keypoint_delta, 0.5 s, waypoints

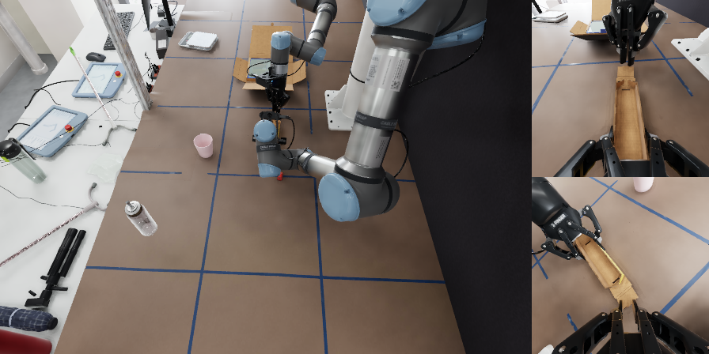R 42 967 1050, -4 96 -28, -69 18 71, 22. L 16 1006 888, 8 82 57, 99 0 -14, 55. Camera 1020, 0 82 57, 100 1 0

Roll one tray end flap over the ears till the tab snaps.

R502500518478501497527506528 L500501500461499506541499494
